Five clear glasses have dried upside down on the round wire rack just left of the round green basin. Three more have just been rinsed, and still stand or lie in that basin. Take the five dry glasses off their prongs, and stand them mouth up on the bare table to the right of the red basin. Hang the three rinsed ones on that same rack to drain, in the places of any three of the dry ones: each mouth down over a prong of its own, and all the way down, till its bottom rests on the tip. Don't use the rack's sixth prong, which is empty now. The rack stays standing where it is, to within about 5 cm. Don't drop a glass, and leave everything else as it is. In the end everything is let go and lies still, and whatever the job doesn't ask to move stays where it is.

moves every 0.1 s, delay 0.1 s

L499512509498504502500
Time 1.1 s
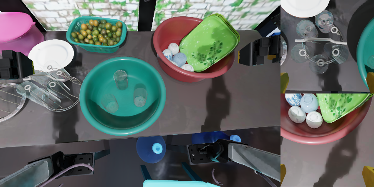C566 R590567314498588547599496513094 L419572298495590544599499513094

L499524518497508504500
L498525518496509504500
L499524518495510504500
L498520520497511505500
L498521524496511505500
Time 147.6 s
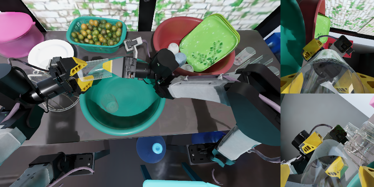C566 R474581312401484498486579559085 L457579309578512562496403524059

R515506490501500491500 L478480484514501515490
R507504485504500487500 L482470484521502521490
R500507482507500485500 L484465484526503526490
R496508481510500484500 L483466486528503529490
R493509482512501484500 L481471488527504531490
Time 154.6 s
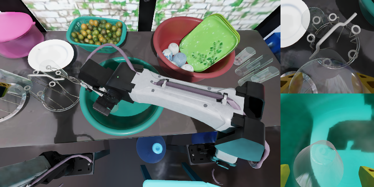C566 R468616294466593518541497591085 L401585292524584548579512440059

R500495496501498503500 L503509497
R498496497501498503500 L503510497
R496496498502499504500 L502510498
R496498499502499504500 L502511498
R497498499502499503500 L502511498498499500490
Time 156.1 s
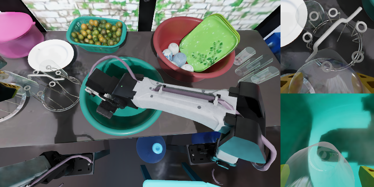C566 R468623293464591518539498592085 L400592294524585547579511439059

R496499500 L500518496495499499490
R496499500 L499519497495499499490
R496499500501500502500 L498520497495498499490
R496499500 L499521497494498500490
R497500499 L499521497494498500490
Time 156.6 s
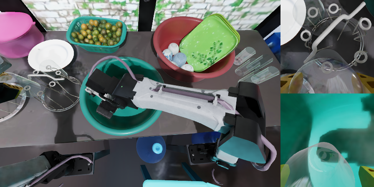C566 R468623293463591518539498592085 L400595294523586545579510439059

R498500499 L499521497494498499490
L499521496494498499490
L499521496494499499490
L499520496494499500490
L499521496494499500490
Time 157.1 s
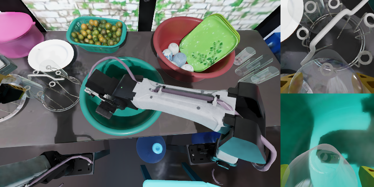C566 R467623293462591518539497592085 L400599295523588542579509439058

L499521496493499500490
L499521496493498500490
L499521496493498500490
L499521495493498500490
L499521495493498500490
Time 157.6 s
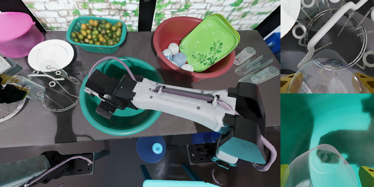C566 R467623293462591518539497592085 L399602295522589539578507438058

L499521495493498500490
L499521495493498500490
L499521495493498500490
L499519495494498500490
L499518494494499500490
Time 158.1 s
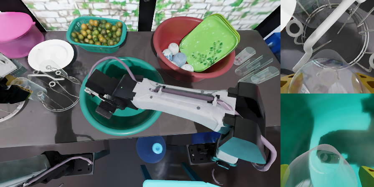C566 R467623293462591518539497592085 L399606295522591535579505438058

L499518495493499500490
L499520495493499501490
L498520495493498501490
L497520494493498501490
L498518494494498501490
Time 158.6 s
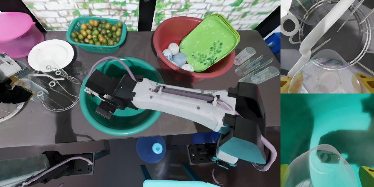C566 R467623293462591518539497592085 L398609296521593531579503438058

L500516494494498500490
L500513494495498500490
L500512494496499500490
L500511493496499500490
L500511494496499500490
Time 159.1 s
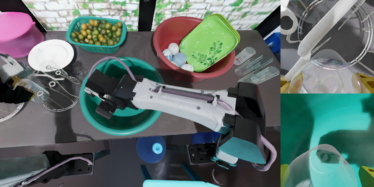C566 R467623293462591518539497592085 L398610296520593530579502438058

L500509494497499500490
L500506496
L500504497
L500500500500500500490
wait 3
R500500500500500500462 L500500500500500500520
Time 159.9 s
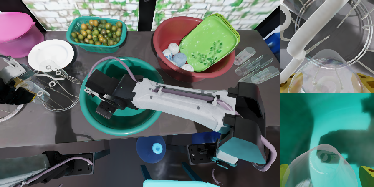C566 R467623293462591518539498592085 L398612295520594528579501439058

R500500500500500500462 L500500500500500500520
R500500500500500500483 L500500500500500500512
R500500500500500500490
R500500500500500500490
R500500500500500500490
R499484501500500501490 L500487502
R498467502501500503490 L500474504501500501500
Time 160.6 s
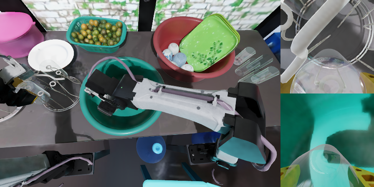C566 R467623293462591518539498592058 L398612295520594528579501439077

R501458503499501507490 L500460507503500501500
R501450506499503513490 L500453509505499501500
R501450508498504518490 L509460505506494495500
R504457509496505519490 L519467503508491490500
R508471511494506518490 L527472501509487484500
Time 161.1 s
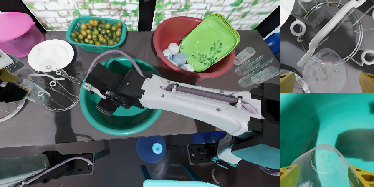C566 R468613292455588517540503592058 L400600295523593528581498441077

R509480509492506517490 L531471500511485482500
R509481507492505517490 L535475499511485479500
R507476506492504518490 L536479498509484477500
R506473506493504519490 L535479501509484477500
R506472506493504519490 L535478501509484476500
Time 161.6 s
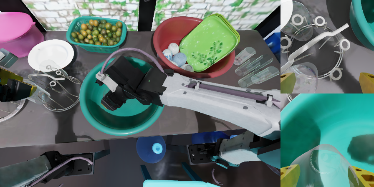C566 R472609295439578514544519588059 L412592295535583542588485456077

R507474506493504518490 L536478501508485475500
R507475506492504518490 L537479501507486474500
R507475506492504518490 L537480501506487474500
R507475506492504518490 L537480500505487473500
R507474505492504518490 L537480499503488472500
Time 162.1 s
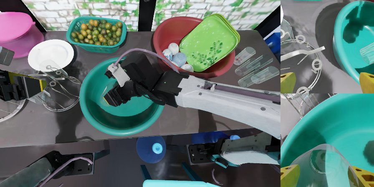C566 R474604298423562513543537582059 L425586297547566559588463471077

R508474505492504518490 L537481498501489470500
R508475505492504518490 L536483498499490469500
R508475506493504518490 L536485498497491468500
R509476506492504518490 L535487498494493468500
R509476506492504518490 L534489497492494467500
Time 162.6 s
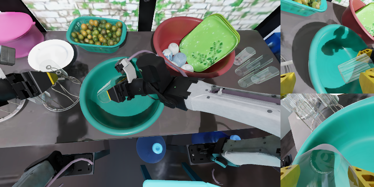C566 R477599300412546514539551577059 L436580299556548568577441478077

R509476506492503517490 L531492497490496468505
R509477506492503517490 L530494496488498468505
R509477507492503517490 L527496497487500468500
R510477507492504517490 L526497498486501469500
R510477507492504517490 L524500498484504470500
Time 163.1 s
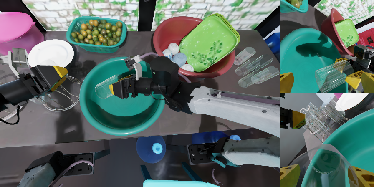C566 R480594302405524517529566569058 L447577301569527567550415484081

R510478507492504517490 L522501497483505471500
R510478508492504517490 L519504498483507472500
R510481509492505516490 L518507499482508473500
R510484510491505515490 L519510499480510474505
R510488512490505515490 L521512499478511474505
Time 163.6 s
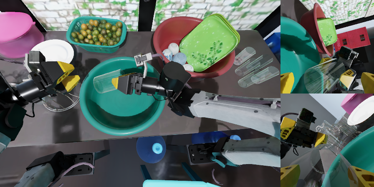C566 R483586302402502520514576564058 L452577304580509559520403487084

R509492514491505512490 L522509499480509479500
R507497515491505509490 L520507498481506484500
R507498514493505507490 L516501499486503489500
R506496514495505507490 L512498502492501492500
R506497514496506505490 L509499504494499494500
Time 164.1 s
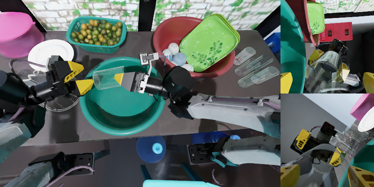C566 R485583303403489521504582558058 L460578303588501548501400499086

R506498515496506504490 L507500505495498496500
R506497514497506504490 L506500506496498497500
R506496514498505505490 L506498506499498497500
R506497514498505505490 L505498506499497497500
R505500513498505503490 L502499505498497498500
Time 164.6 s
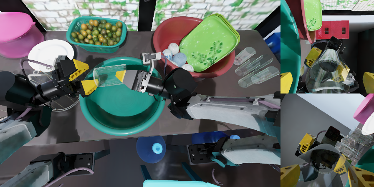C566 R485581304404484524500583555058 L463577304589498546497400503086

R504501513498505501490 L500500505499497499500
R504500512499504501490 L498499505500497499500
R504499512500504501490 L498500504500497499500
R504500512500504500490 L498500504
R503499510500504500490 L498500504
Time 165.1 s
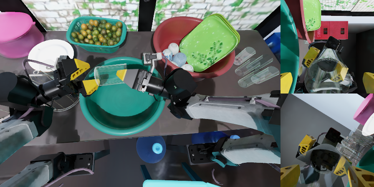C566 R486582305405484526500584554058 L463578304588498547495400504086

R502497506 L499499503
R500498504 L499499502
R500498502
R499498501
R499498501
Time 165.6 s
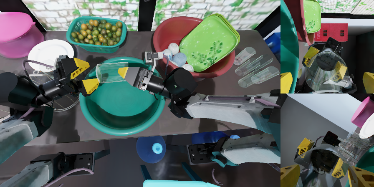C566 R487582307405484528502585553058 L463577305587498549495400504086

R499498500
R499497500
R499497500
R499497500
R499496500
